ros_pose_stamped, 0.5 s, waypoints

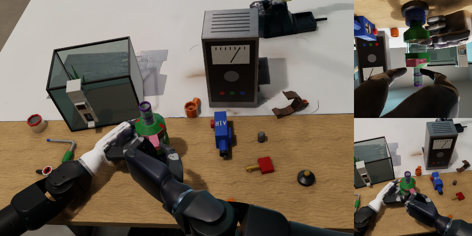R 396 20 135, 90 21 -37, -20 98 7, 22, tips -19 77 180, -21 126 189, -26 87 129, -44 91 126, -64 96 121. L 451 46 84, -4 -97 24, 100 -4 1, 49, tips 10 88 159, 9 164 163, 19 114 109, 37 109 105, 54 114 103. Camera 12 -189 710, 60 23 -76, 19 -97 -14
right_pose: {position: {x: 0.3959, y: 0.0200, z: 0.1354}, orientation: {x: -0.065, y: 0.826, z: 0.083, w: 0.554}}
right_gripper: {position: 0.0222}
right_thumb: {thumb_x: -0.0189, thumb_y: 0.0774, thumb_z: 0.1801}
right_index: {index_x: -0.0210, index_y: 0.1265, index_z: 0.1891}
right_middle: {middle_x: -0.0263, middle_y: 0.0871, middle_z: 0.1285}
right_ring: {ring_x: -0.0438, ring_y: 0.0908, ring_z: 0.1264}
right_little: {little_x: -0.0645, little_y: 0.0960, little_z: 0.1210}
left_pose: {position: {x: 0.4507, y: 0.0460, z: 0.0842}, orientation: {x: 0.447, y: 0.425, z: -0.565, w: 0.548}}
left_gripper: {position: 0.0489}
left_thumb: {thumb_x: 0.0097, thumb_y: 0.0882, thumb_z: 0.1585}
left_index: {index_x: 0.0089, index_y: 0.1638, index_z: 0.1634}
left_middle: {middle_x: 0.0194, middle_y: 0.1142, middle_z: 0.1093}
left_ring: {ring_x: 0.0365, ring_y: 0.1093, ring_z: 0.1054}
left_little: {little_x: 0.0540, little_y: 0.1136, little_z: 0.1030}

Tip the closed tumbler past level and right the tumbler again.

right_pose: {position: {x: 0.4056, y: -0.0601, z: 0.1953}, orientation: {x: -0.076, y: 0.832, z: 0.074, w: 0.544}}
right_gripper: {position: 0.0274}
right_thumb: {thumb_x: -0.0189, thumb_y: 0.0776, thumb_z: 0.1801}
right_index: {index_x: -0.0210, index_y: 0.1259, index_z: 0.1889}
left_pose: {position: {x: 0.4507, y: 0.0463, z: 0.0840}, orientation: {x: 0.447, y: 0.425, z: -0.565, w: 0.548}}
left_gripper: {position: 0.0000}
left_index: {index_x: 0.0089, index_y: 0.1635, index_z: 0.1634}
left_ring: {ring_x: 0.0365, ring_y: 0.1094, ring_z: 0.1052}
